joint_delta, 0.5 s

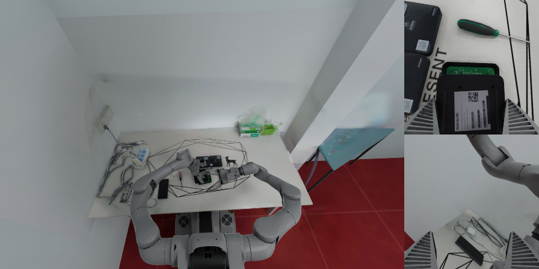R joints -17 -60 -101 -82 46 62 51, 399 -2 225, -19 97 -16, 76 24 60, 117. L joints 16 32 76 -93 -18 65 -59, 538 20 48, 4 -29 -95, -98 -18 1, 105. Camera -86 7 1258, 66 -1 -75, -3 -100 -2

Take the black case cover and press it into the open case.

R500500500500500500500502 L494441523559506485512485
